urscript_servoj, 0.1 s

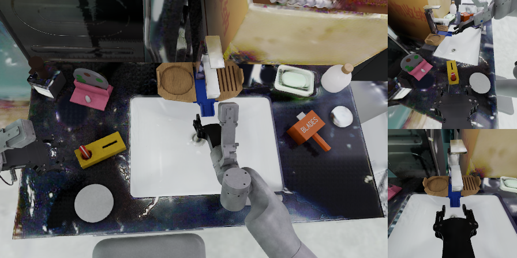R joints 0 34 -27 -120 51 35 -42, 482 -174 209, 86 6 -50, 7 -100 0, 55. L joints -100 82 123 -108 -59 6 -41, 382 199 261, 27 -74 -62, -94 -34 -1, 31. Camera 161 -5 1012, 34 -14 -93, -7 -99 13
servoj([0.0045, 0.5896, -0.4693, -2.0861, 0.8836, 0.6083, -0.7252]) # right
rq_move(55) # right
servoj([-1.7527, 1.4231, 2.1431, -1.8767, -1.0255, 0.1062, -0.7132]) # left
rq_move(142) # left

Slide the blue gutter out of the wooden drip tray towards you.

servoj([-0.0090, 0.5847, -0.4684, -2.0771, 0.8740, 0.5877, -0.7301]) # right
rq_move(51) # right
rq_move(140) # left
